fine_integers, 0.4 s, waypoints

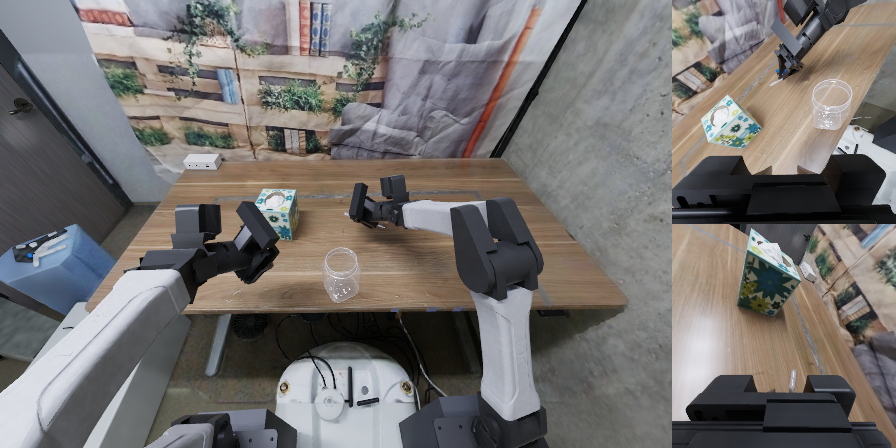R 558 -58 55, 53 68 -51, 83 -27 50, 22. L 330 190 154, 61 -49 -62, -76 -58 -29, 38. Camera -16 33 627, 69 -2 -72, -5 -100 -1
55843,-5791,5522,-18810,-18029,-14713,2154,33007,19018,15442,23417,-13690,13047,3809

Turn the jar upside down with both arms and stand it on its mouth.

48943,-6618,7867,-13498,-20313,-17160,2744,31909,15793,12383,18880,-18122,13983,2604
